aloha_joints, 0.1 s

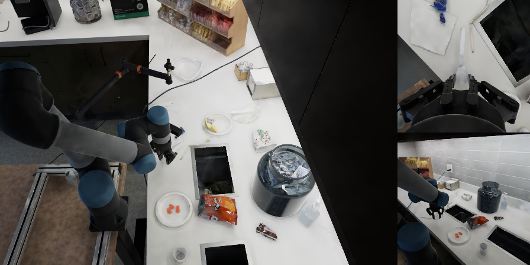R joints -160 -102 149 -136 -90 -34, 218 221 64, 0 0 -100, 81 -59 0, 33. Camera 327 -510 1128, 4 64 -77, 100 -4 1
[-2.794, -1.784, 2.594, -2.380, -1.572, -0.595, 0.39]

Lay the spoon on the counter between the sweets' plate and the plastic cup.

[-2.794, -1.785, 2.593, -2.379, -1.572, -0.595, 0.00]
